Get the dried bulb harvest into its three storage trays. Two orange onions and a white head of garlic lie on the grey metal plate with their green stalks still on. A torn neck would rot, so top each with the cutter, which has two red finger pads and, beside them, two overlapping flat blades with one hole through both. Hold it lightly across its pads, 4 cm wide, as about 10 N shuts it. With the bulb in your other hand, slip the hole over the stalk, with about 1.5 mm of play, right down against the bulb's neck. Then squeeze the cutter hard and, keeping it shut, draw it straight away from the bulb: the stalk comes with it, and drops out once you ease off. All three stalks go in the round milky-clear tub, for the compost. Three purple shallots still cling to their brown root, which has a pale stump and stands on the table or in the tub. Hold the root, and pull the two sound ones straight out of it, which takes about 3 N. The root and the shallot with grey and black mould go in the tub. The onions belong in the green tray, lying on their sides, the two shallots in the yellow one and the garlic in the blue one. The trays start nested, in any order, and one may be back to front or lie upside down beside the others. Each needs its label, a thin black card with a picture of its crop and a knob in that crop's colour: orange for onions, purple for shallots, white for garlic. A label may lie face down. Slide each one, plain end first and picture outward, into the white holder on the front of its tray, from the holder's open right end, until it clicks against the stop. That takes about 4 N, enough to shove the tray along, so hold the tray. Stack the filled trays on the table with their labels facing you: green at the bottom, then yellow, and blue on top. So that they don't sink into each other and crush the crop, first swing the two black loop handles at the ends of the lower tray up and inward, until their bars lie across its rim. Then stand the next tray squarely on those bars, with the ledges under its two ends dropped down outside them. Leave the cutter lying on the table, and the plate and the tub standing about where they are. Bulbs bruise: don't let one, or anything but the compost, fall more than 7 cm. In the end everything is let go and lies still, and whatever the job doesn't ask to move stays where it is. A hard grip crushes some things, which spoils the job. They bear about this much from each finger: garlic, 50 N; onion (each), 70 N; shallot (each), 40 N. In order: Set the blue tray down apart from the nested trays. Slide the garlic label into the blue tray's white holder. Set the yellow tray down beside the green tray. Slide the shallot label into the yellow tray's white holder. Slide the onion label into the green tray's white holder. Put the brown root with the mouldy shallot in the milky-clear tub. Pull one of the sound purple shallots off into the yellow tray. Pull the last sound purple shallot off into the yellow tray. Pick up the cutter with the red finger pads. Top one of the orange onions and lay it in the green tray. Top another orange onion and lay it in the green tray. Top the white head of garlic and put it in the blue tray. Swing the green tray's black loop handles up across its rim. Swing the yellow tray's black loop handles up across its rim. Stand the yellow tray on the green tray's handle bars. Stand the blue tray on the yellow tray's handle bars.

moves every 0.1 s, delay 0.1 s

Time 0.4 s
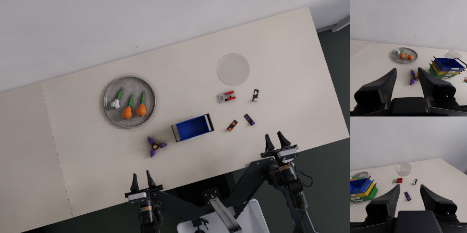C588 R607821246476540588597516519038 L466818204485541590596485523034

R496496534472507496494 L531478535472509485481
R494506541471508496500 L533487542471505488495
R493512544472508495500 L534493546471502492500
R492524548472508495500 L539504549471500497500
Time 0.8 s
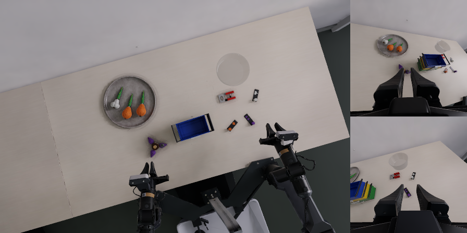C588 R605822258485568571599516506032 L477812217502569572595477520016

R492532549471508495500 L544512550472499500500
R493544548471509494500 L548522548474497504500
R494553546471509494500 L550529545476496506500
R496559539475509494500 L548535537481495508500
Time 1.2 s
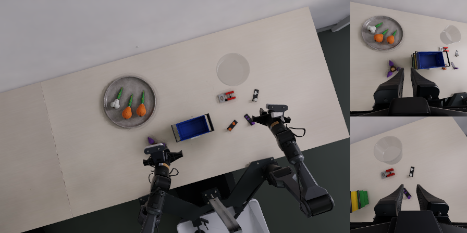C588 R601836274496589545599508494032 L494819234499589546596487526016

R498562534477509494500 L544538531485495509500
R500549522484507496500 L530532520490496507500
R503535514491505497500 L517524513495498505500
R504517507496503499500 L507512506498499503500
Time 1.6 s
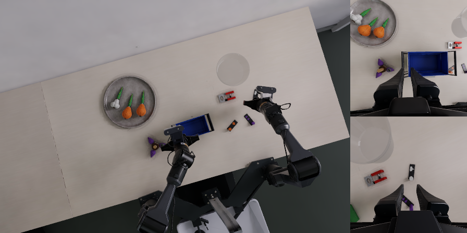C588 R600854282503597525599501486032 L506831242491594533595499530016

R504507506 L502504504
R503501506 L501500503
R502499505 L502499502
R502500504 L502499501
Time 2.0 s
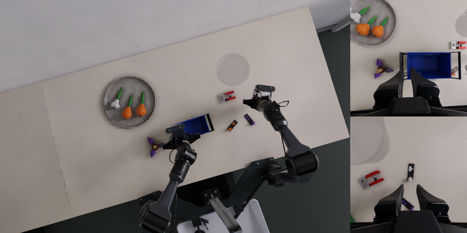C588 R601855282504597523599500485032 L505832243489594532595500531016

R502500504
R502500503
R501500502
hold
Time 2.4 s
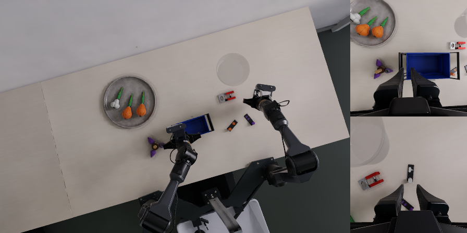C588 R601855283504597524599500484032 L506832243489594533595500531016

hold
hold
hold
R500504500 L498504501
R500508501500501499500 L497507502
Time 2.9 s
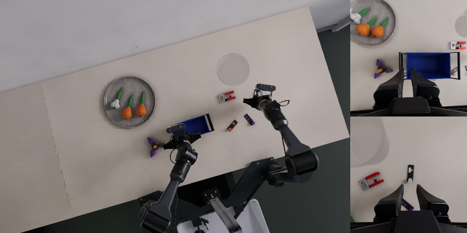C588 R601855284504597524599500484032 L506832243489594532595501531016

R501515501500503499500 L496514504
R501521501500505499500 L496521505
R501525501499504500500 L495525507
R501527500 L494525508
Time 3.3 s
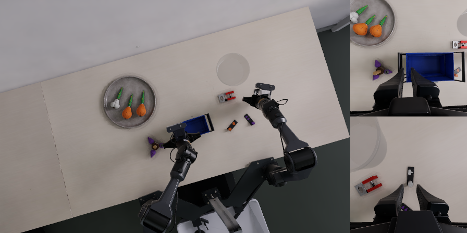C588 R601860286505597525598500479032 L506837244489594532595501530016

R501524499 L495522507
R503521499 L496519506
R503515498 L496513505
R503511496 L496510503
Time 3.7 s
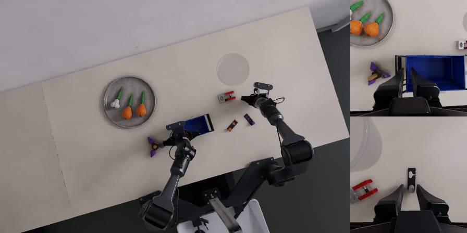C588 R601867287505597524598501479032 L505842246489594533595500530016

R502507495 L495507501
R502504495 L495505500
R502503494 L495504499499499500492
R502503494 L495504499499499500492
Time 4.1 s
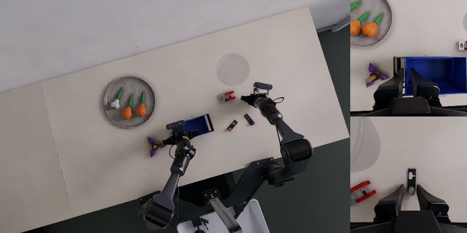C588 R601868287504597525598501479032 L505843247489594533595500530011

R502503494 L496504499
R502502495 L498503499
R501501497
hold
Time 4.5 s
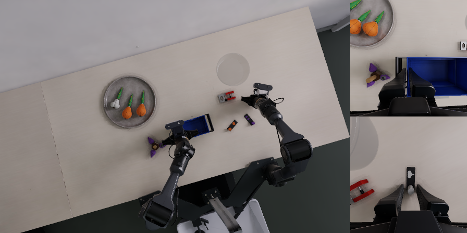C588 R602869286505597523598500479032 L504844247489594533595500531006

R500500500500500500468 L499501499499500500494
R500500500500500500468 L499501499499500500494
R500500500500500500484
R500500500500500500488
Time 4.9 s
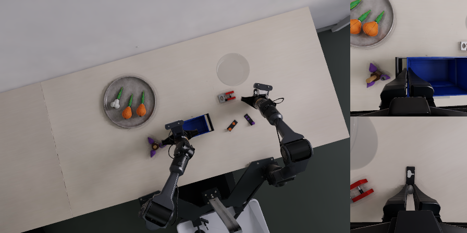C588 R602869286505597523598500479013 L504844247489594533595500531003

R500500500500500500488
R500500500500500500488
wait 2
R500494500 L500493500
R500488500 L500487500
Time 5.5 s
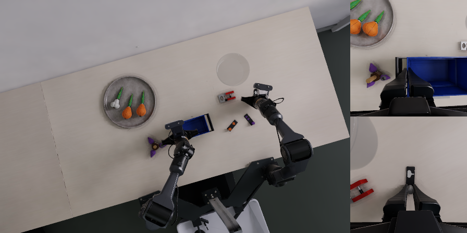C588 R602869286505597523598500479013 L504844247489594532595500530003

R496475506503496499490 L501473501
R492463512507492499490 L501460501
R484454526514483498490 L504452506503500496498
R477450536519475497490 L507449511505499493498
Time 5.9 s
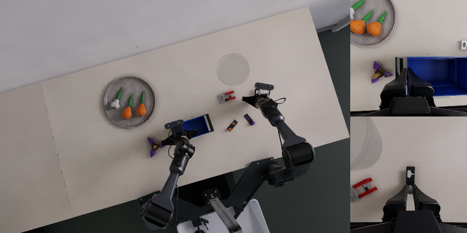C588 R601861288505596528599500484013 L503838246488595528595503531003

R471449541522469495490 L513461525507494482498
R468448542524466493490 L518473538508491473498
R465447539525466491490 L514486549509486466498
R464446535525466490490 L509494557510482464498
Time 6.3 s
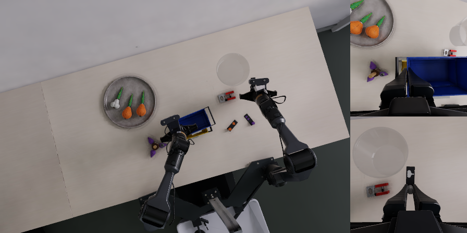C588 R593847300497587549598493518013 L506831255507595531589480541003

R462446531526467489490 L495505559510477466498
R462446528526467489490 L484510560509474468498
R460447523526467487490 L470519555508471473498
R459448520526467486490 L460526549506469477498
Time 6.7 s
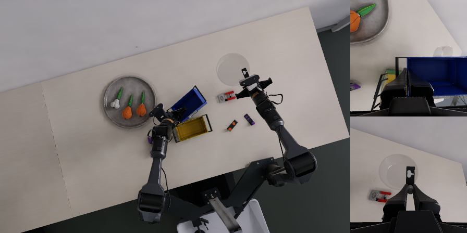C588 R582834309486574566584473547013 L500839271529587540561451562003

R457449515526468485490 L463523536505474484498
R456451512526469485490 L470518525504480489498
R455454508526470485490 L485505516504489494498
R455456505526470484490 L495495511504495498498
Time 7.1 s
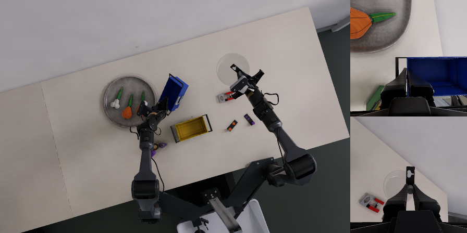C588 R570822313473559576558447562013 L489850279530583548535444575003

R454460500526470483490 L501489508504499500498
R454463497526470483490 L502488507504499500498
R453468493526471483490 L502488507504499500498
R452472490526471483490 L502488507504500500498
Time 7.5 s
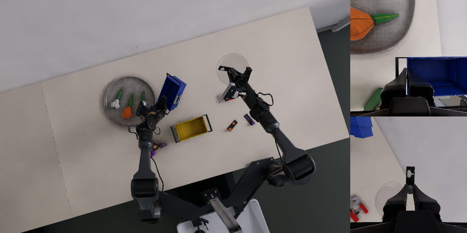C588 R557814312457547577523423560013 L489851279530582548534444575003

R452479486526472483490 L502488507504500500498
R453485484525472484490 L502489506504500500498
R454491481524472484490 L501491505503500500498
R454497478523472484490 L500494503
